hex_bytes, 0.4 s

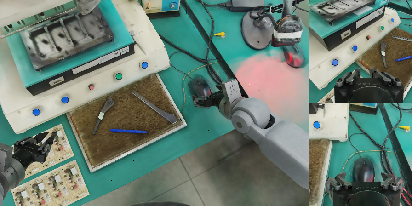R 176 1001 433, -26 77 59, 92 0 40, 92. L -313 894 243, 22 72 66, 95 1 -32, 23. Camera 1037, 0 93 36, 100 0 0

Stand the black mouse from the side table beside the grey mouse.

7A98029487F6800823160800800800800800800C6B
